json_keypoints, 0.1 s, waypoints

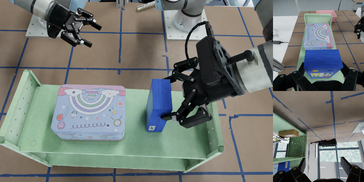R 354 -77 255, 27 87 -40, -95 30 0, 88. L 678 117 390, -2 -74 -67, -100 2 0, 88. Camera 889 38 807, -49 5 -87, 1 100 5
{"right": {"points": [321.6, -181.5, 303.7, 405.8, -92.8, 255.4, 303.1, -60.6, 255.4]}, "left": {"points": [680.4, 205.3, 470.7, 624.4, 117.9, 390.0, 731.9, 115.2, 390.0]}}

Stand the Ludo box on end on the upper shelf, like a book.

{"right": {"points": [321.4, -181.4, 303.6, 405.8, -92.7, 255.7, 303.1, -60.7, 254.9]}, "left": {"points": [681.7, 250.4, 511.7, 625.7, 162.8, 431.2, 733.2, 160.2, 431.0]}}
